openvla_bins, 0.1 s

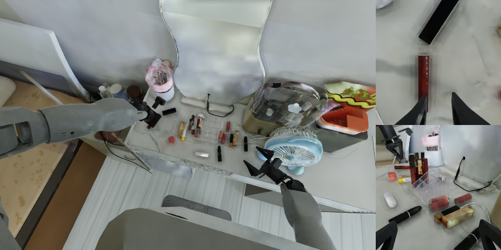R 295 139 853, -71 -62 33, 70 -65 28, 89. L -165 -28 948, 18 16 97, 79 56 -24, 27. Base. Head 15 66. Camera 931, 0 -40 -92

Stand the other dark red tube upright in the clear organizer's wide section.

128 128 128 128 128 128 253 124 127 131 116 121 133 82 128 128 128 128 128
